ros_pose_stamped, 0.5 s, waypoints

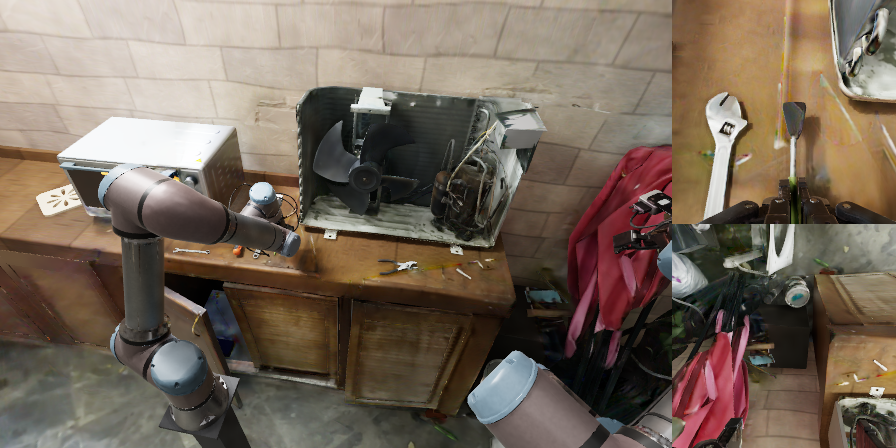R 371 -535 422, 49 -1 -87, -1 100 -2, 88. L 605 431 44, 31 1 -95, 4 -100 0, 8. Camera -341 33 1069, 71 14 -69, 19 -98 0
right_pose: {position: {x: 0.3711, y: -0.5348, z: 0.4221}, orientation: {x: -0.009, y: 0.967, z: -0.009, w: 0.255}}
right_gripper: {position: 0.0875}
left_pose: {position: {x: 0.6053, y: 0.4312, z: 0.0443}, orientation: {x: -0.988, y: -0.018, z: -0.156, w: 0.004}}
left_gripper: {position: 0.0084}

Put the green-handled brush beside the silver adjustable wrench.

right_gripper: {position: 0.0876}
left_pose: {position: {x: 0.6053, y: 0.4301, z: 0.0188}, orientation: {x: -0.987, y: -0.026, z: -0.156, w: 0.005}}
left_gripper: {position: 0.0000}
